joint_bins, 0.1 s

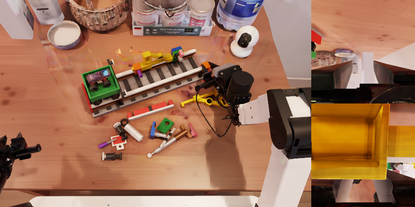R joints 4 125 53 56 -17 -8, 519 -193 53, 88 39 -26, -41 91 -2, 24. L joints 13 23 26 -39 1 -1, 205 350 151, 79 20 -58, -25 97 0, 35. Camera 3 -4 784, 45 -2 -90, 2 -100 3

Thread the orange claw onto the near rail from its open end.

128 128 128 128 128 128 33 128 128 128 128 128 128 101
